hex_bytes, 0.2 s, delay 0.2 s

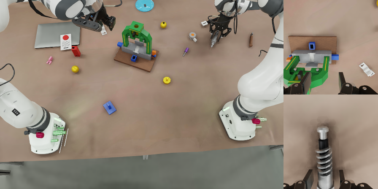R 490 1038 884, -13 96 -26, 90 0 -43, 47. L -178 705 674, 11 97 24, -93 1 37, 50. Camera 1057, -1 91 41, 100 1 0

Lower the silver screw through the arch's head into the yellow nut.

7F77FE8007F880C801FFD8008008008008008006EE
